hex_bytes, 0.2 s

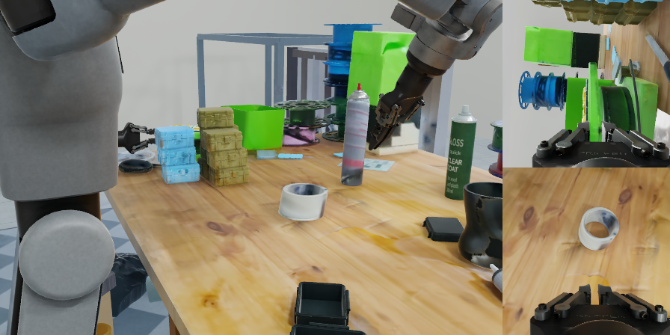R 225 218 921, -33 86 39, 77 0 64, 10. L -265 329 1531, 90 2 43, 0 100 -5, 16. Camera 413, 0 27 96, 100 1 0

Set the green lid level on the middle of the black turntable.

800800800800800800E7F8038228018108037E1FFF
